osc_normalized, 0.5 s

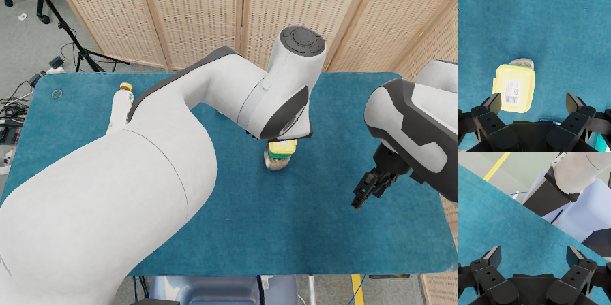R 396 -312 220, -56 13 -82, -46 78 43, 85. L 548 -83 229, 1 -1 -100, -22 98 -2, 85. Camera 234 5 876, 36 3 -93, 8 -100 0

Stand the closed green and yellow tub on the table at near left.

[0.037, 0.001, -0.037, -0.011, 0.068, -0.093, -1.00, 0.068, -0.100, -0.030, -0.011, 0.007, -0.109, -1.00]
